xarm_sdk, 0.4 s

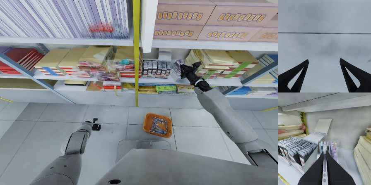R 671 -266 726, 92 38 4, 38 -93 1, 7. L 308 576 49, 0 0 -100, 0 -100 0, 89. Base. Camera 160 61 1153, 53 0 -85, 2 -100 1
right.set_servo_cartesian([671.4, -266.0, 725.9, 8.5, -87.5, -166.3])
right.set_gripper_position(70)
left.set_servo_cartesian([308.1, 576.0, 49.2, -180.0, 0.0, 0.1])
left.set_gripper_position(841)
base.move(0.0, 0.0, 0.0)

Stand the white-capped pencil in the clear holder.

right.set_servo_cartesian([674.5, -264.7, 713.3, 83.6, -89.6, -241.5])
right.set_gripper_position(36)
left.set_servo_cartesian([308.3, 575.9, 49.4, -180.0, 0.0, 0.1])
base.move(-0.3, -0.1, 0.0)
